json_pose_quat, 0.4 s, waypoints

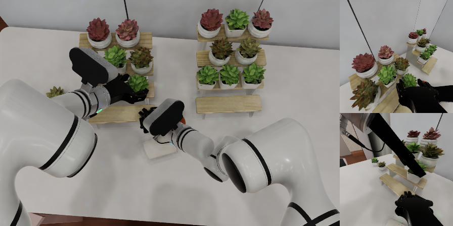R 432 55 56, 55 55 -63, 71 -70 0, 7. L 477 76 152, 54 -45 -71, -64 -77 1, 62. Camera 150 -3 850, 34 -2 -94, -1 -100 2
{"right": {"position": [0.432, 0.055, 0.056], "rotation": [0.165, -0.834, -0.347, -0.396], "gripper": 0.007}, "left": {"position": [0.477, 0.076, 0.152], "rotation": [0.132, 0.870, -0.314, 0.357], "gripper": 0.062}}

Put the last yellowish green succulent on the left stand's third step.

{"right": {"position": [0.426, 0.051, 0.049], "rotation": [0.161, -0.839, -0.348, -0.385]}, "left": {"position": [0.454, 0.148, 0.158], "rotation": [0.122, 0.875, -0.292, 0.365]}}
